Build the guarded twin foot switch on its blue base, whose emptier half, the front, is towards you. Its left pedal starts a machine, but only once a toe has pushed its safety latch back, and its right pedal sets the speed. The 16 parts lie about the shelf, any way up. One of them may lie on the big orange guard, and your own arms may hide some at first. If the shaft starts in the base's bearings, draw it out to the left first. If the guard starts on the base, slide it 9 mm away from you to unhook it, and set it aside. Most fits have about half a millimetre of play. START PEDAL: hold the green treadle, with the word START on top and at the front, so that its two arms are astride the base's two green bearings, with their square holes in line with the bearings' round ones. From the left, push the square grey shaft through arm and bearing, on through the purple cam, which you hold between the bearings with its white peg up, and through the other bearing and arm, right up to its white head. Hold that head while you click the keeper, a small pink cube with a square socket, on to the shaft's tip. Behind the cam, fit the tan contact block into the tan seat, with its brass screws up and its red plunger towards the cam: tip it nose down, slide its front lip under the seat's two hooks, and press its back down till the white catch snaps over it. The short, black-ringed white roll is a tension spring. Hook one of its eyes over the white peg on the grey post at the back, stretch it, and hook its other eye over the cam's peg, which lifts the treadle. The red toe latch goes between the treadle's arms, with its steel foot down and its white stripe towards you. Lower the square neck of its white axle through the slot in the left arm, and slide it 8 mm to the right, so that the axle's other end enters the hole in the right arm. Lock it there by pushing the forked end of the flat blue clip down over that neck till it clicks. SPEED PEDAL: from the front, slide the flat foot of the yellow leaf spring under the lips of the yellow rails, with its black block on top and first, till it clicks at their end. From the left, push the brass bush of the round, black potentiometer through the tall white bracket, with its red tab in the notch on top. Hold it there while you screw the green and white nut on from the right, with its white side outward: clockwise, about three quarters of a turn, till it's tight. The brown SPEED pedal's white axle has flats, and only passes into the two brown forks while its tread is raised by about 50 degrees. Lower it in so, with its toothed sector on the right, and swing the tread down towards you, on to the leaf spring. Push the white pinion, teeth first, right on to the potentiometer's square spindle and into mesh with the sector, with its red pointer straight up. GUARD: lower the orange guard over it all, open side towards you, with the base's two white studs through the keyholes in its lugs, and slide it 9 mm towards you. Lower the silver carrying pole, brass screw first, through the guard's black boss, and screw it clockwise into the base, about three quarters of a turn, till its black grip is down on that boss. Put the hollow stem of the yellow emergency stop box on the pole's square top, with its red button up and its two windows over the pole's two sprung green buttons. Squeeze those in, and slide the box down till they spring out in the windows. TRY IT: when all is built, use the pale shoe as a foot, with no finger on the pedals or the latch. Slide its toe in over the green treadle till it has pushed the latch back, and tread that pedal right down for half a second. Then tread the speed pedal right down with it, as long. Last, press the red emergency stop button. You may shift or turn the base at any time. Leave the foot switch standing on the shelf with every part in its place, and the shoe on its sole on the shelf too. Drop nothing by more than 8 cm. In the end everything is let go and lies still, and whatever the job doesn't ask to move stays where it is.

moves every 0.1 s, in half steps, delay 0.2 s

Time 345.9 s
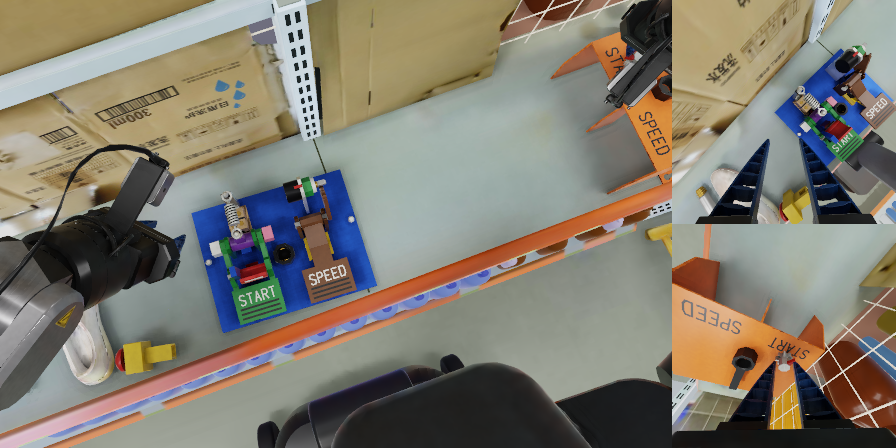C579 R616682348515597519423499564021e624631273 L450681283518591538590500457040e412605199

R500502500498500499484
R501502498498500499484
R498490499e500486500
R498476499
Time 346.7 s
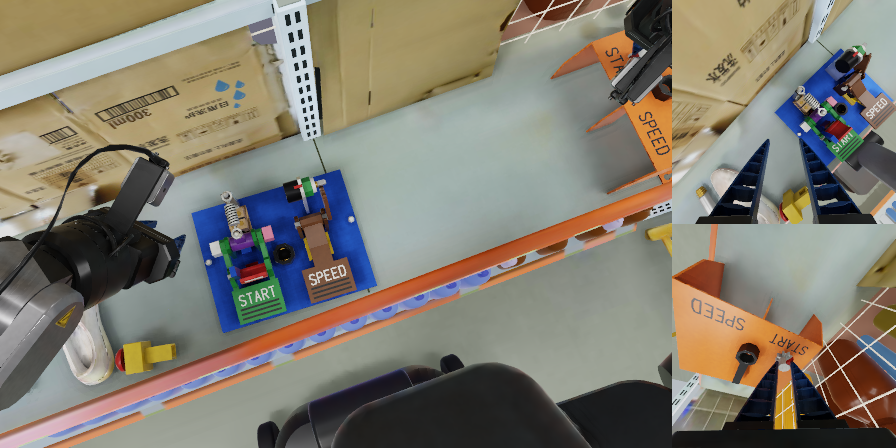C579 R616679347515597519423500564017e624628274 L450681283518591538590500457040e412605199

hold
R479492493498494508490e501496498
R433474479495484523490e503486497
R402454465492474533490e503480497
R419454470494476525490e501482498
R464474489499490510490e500492500
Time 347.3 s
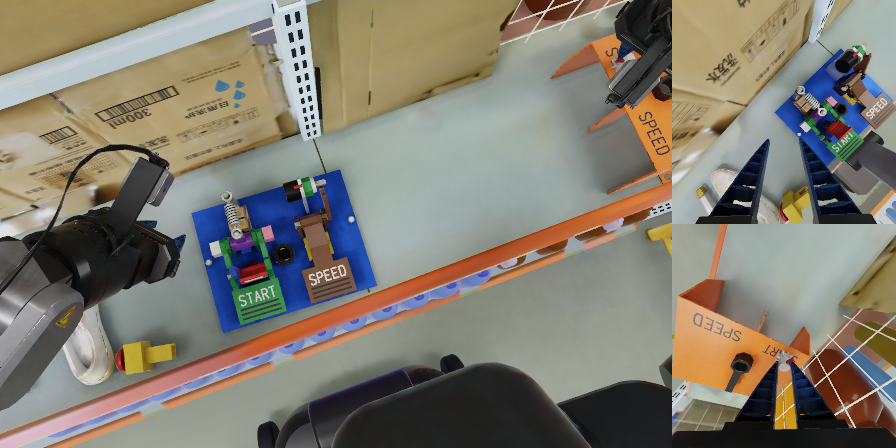C579 R607677344503599516419493558017e624627273 L450681283518591538590500457040e412605199

R492492498
hold
hold
hold
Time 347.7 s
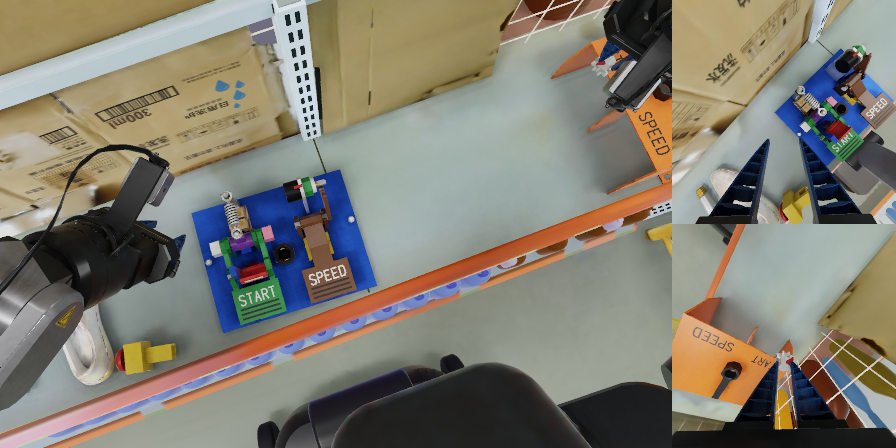C579 R600672341494599514416488552017e624625273 L450681283518591538590500457040e412605199

hold
R484510499499496504490e500506500
R436542497497486516490e496524505
R374582486492474531490e490550512
R324610460483468547490e484574512
R289616432479470560490e481594507
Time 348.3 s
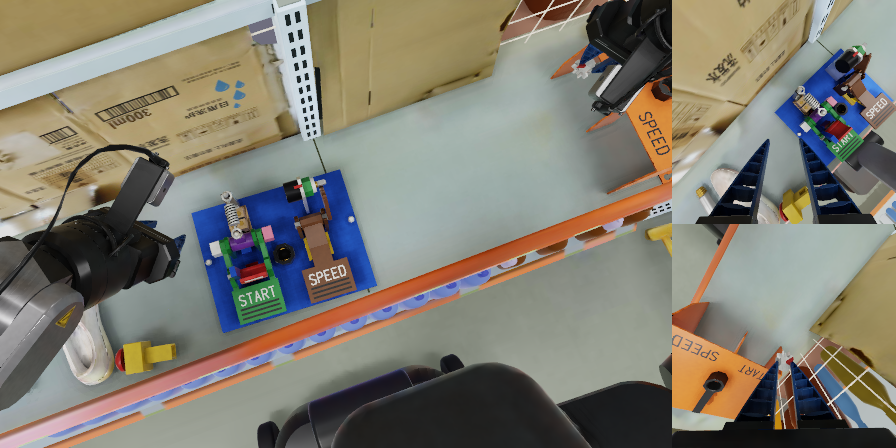C579 R590677341485598513414481547017e623629274 L450681283518591538590500457040e412605199

R274602404473476571490e481608494
R275574383469486580490e481616481
R295538383464498583490e484618466
R329506396461508578490e483612453
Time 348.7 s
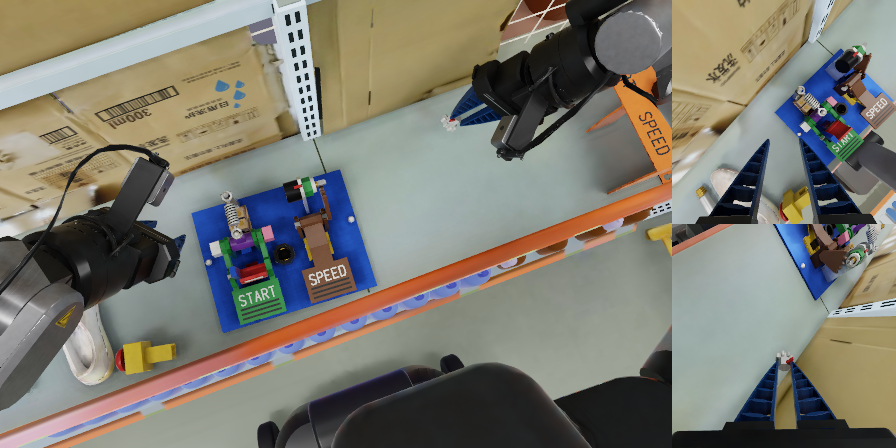C579 R540697324435575490427442537017e619649273 L450681283518591538590500457040e412605199

R366482420461518570490e486598445
R405472447465522558490e488580444
R441476469472520544490e492560451
R469486484481514526490e495536469
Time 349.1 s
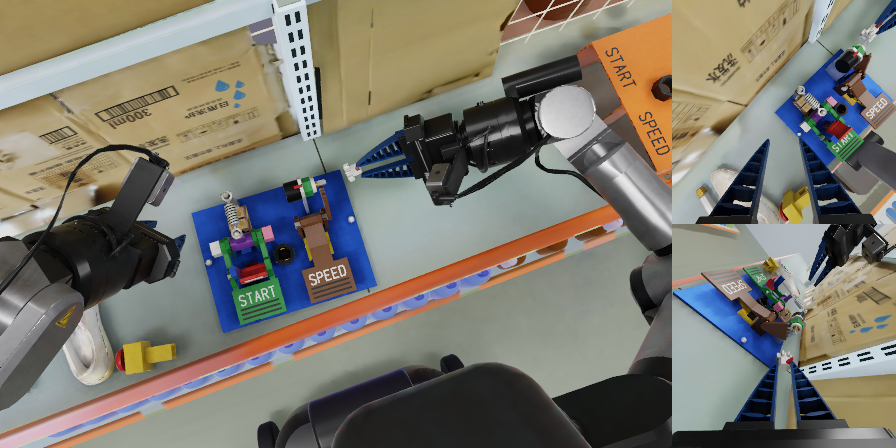C579 R513695308408535484463427557016e617667266 L450681283518591538590500457040e412605199

R490496493491506510490e498514487
hold
hold
hold
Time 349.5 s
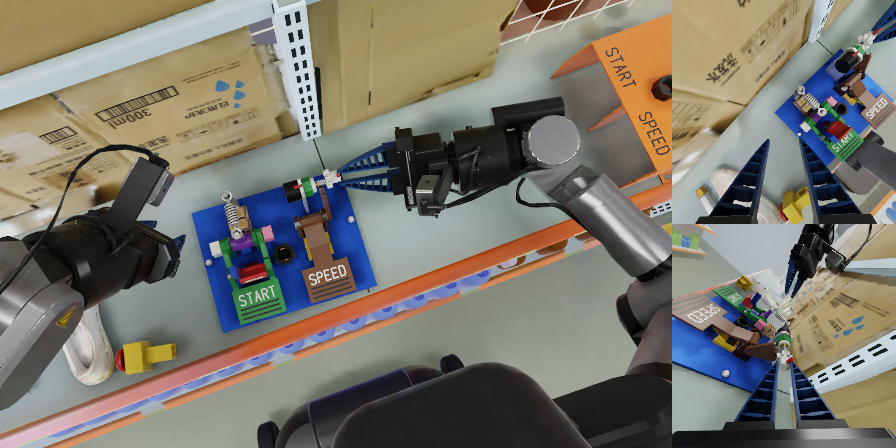C579 R507693306402518489479429568016e616674260 L450681283518591538590500457040e412605199

hold
R501496498494498500490
R501496496486498498490
R503496499484498497490
R503494499484498497490
R504498501492500498490e510476516
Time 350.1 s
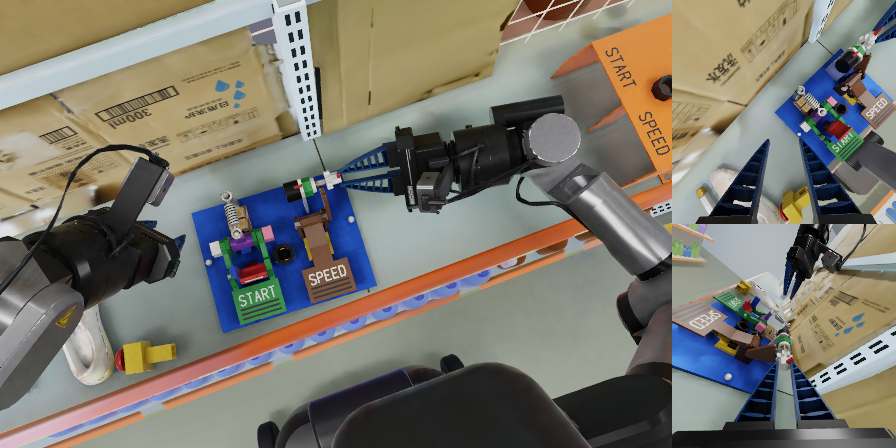C579 R507692305402518487478434572016e616673261 L450681283518591538590500457040e412605199

Re509480511
R502504501
hold
hold
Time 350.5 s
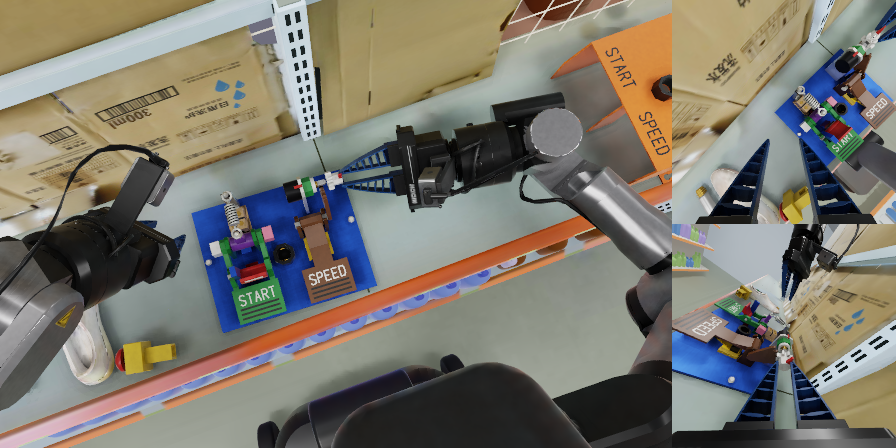C579 R508691305403518486478439576016e617670263 L450681283518591538590500457040e412605199

hold
R497500501
R494500500
R494500498
R492500498e504482514
R490500497e503480516
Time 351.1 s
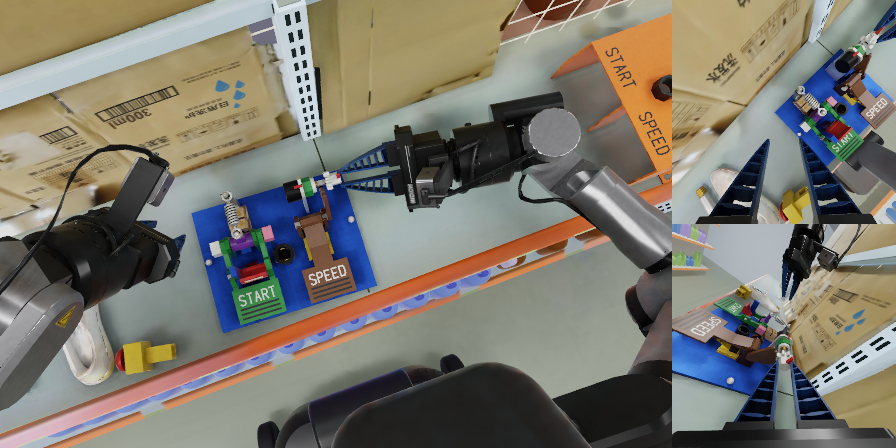C579 R507691305403518486477438575016e617670263 L450681283518591538590500457040e412605199

R494502498
R494500498
R492500498
R492500498e500484513
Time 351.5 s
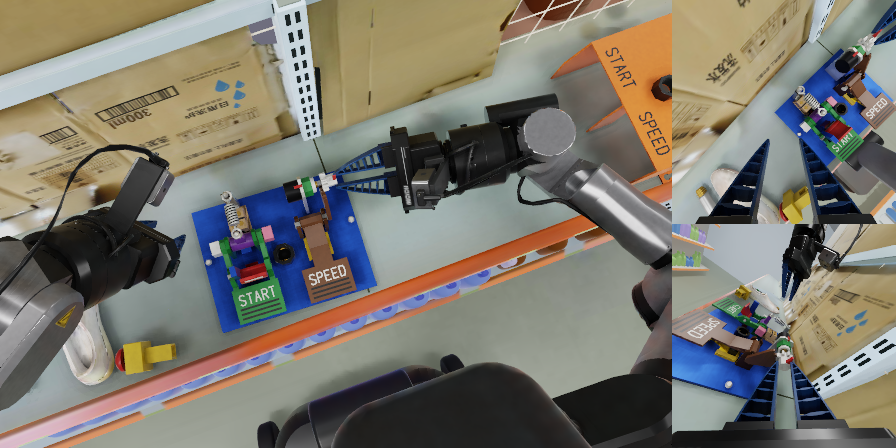C579 R506691304403518486478438576016e618667265 L450681283518591538590500457040e412605199

R492500498e502482515
R494500498
R494500498
R496500499
